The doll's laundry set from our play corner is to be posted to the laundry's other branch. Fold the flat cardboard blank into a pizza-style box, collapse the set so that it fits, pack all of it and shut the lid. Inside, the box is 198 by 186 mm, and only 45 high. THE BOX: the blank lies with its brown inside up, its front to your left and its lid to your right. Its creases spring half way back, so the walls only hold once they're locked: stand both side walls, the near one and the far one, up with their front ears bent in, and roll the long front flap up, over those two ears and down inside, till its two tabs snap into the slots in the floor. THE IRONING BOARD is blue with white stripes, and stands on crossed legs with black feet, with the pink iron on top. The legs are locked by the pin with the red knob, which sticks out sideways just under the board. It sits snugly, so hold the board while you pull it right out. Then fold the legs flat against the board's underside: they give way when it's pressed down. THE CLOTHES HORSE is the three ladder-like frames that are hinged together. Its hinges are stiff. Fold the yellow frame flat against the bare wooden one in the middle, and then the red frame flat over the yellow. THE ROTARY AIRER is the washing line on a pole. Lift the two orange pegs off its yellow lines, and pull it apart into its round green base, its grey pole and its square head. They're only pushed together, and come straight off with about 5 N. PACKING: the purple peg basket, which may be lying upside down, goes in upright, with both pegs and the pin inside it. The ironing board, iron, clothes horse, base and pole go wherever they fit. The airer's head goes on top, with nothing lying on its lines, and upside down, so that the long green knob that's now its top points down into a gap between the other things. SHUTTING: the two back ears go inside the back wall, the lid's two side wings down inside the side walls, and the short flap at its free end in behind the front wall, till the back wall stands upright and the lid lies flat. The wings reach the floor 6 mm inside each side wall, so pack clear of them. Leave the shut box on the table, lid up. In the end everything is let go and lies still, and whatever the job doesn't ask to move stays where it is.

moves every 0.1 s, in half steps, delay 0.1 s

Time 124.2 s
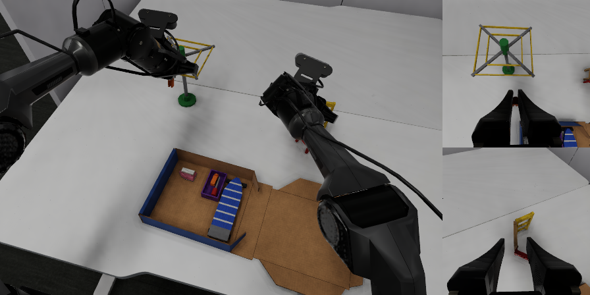C554 R553637389544571555578501437036 L471619396517583553596500471009

L534536419481502508492
L534536419481502508492
L534536419479502508492
L533538421479500508492
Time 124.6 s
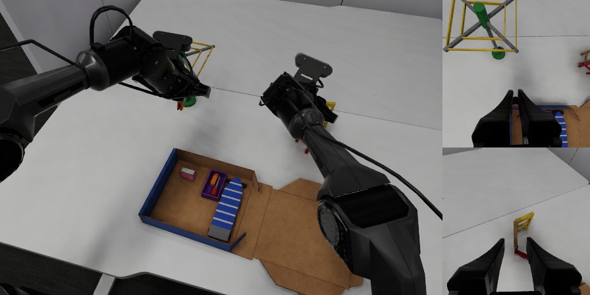C554 R553637389544571555578501437036 L477625383515589544595499469009

L531540422481500508492
L531542422481500508492
L530546424481502508492
L530548424481502508492
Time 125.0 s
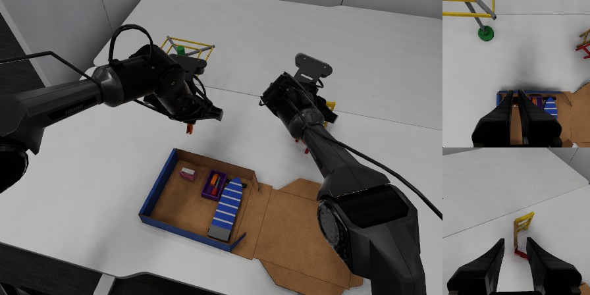C554 R553637389544571555578501437036 L483632372512593535595499469009

L530554424481502508492
L519540446485500506492
L519548446483500507492
L520554442483500507492
